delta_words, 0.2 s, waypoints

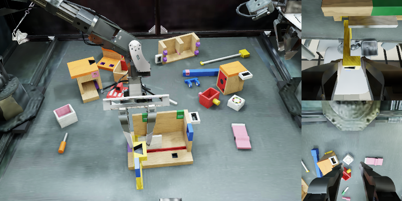R 323 377 557, -1 100 1, -1 1 -100, 29. L -40 485 363, 6 71 -70, 100 0 8, 28. Camera 586, -2 70 72, 100 3 0

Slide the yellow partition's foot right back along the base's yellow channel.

R right 0 ccw 1 open 1 L left 1 down 8 away 4 tipaway 0 close 28
